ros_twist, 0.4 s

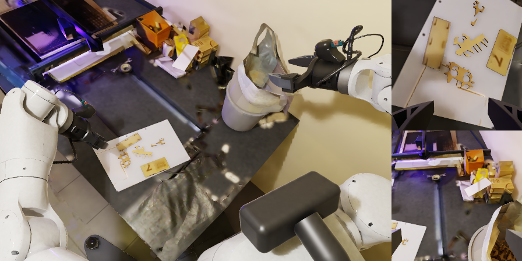R 361 -309 462, 78 23 -58, 27 -96 -1, 89. L 493 172 146, -10 -47 -88, -86 -40 31, 57. Camera 68 182 940, 38 -35 -86, -43 -89 17

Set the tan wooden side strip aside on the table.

right_twist: {linear: {x: 0.000, y: 0.000, z: 0.000}, angular: {x: 0.00, y: 0.00, z: 0.00}}
right_gripper: {position: 0.089}
left_twist: {linear: {x: 0.045, y: -0.036, z: -0.020}, angular: {x: 0.12, y: 0.13, z: -0.26}}
left_gripper: {position: 0.056}
